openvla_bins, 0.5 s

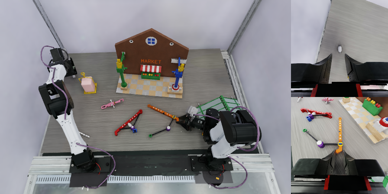R 188 130 1015, -83 -26 49, 48 -77 42, 24. L -473 -148 1145, -19 -14 97, 95 -29 15, 43. Camera 966, -2 -50 -87

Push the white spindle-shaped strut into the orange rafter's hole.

128 128 128 128 128 128 0 127 129 138 128 125 124 129
